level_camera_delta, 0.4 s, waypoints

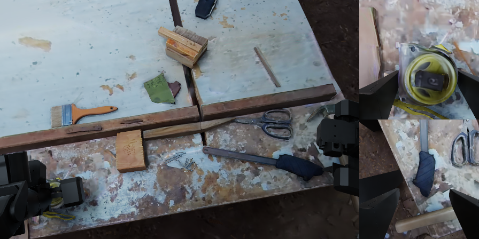R 325 597 179, -17 98 5, 23 -1 97, 63. L -315 720 115, -6 95 30, 98 0 21, 63. Camera 748, 0 91 40, 100 0 0

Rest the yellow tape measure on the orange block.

R500500500500500500501 L570462542501501499459
